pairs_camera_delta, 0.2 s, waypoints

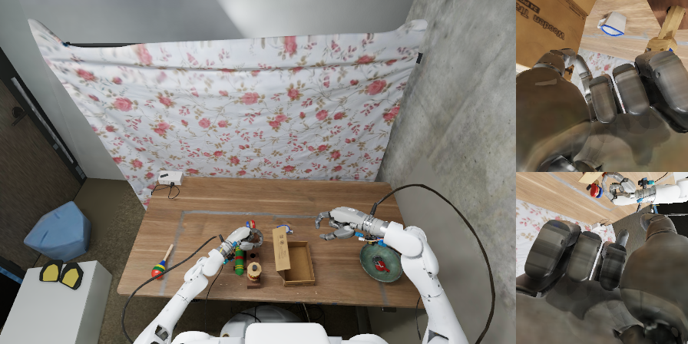R 220 210 969, -58 60 55, 23 77 -60, 24, tips -56 -145 233, -53 -176 233, -29 -144 135, -8 -146 131, 11 -151 124. L 23 322 1277, 79 42 45, 2 -75 66, 0, tips -59 162 217, -61 167 217, -32 151 125, -12 153 123, 9 160 116. Camera 1332, 0 -67 -75

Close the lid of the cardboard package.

R: grip=+1 thumb thumb_x=+0 thumb_y=+0 thumb_z=+0 middle middle_x=+0 middle_y=+0 middle_z=+0 ring ring_x=+0 ring_y=+0 ring_z=+0 | L: position x=+14 y=+1 z=-6 rotation rx=+0.0 ry=+0.2 rz=+0.4 thumb thumb_x=+0 thumb_y=-1 thumb_z=+0 index index_x=+0 index_y=+0 index_z=+0 middle middle_x=+0 middle_y=+0 middle_z=+0
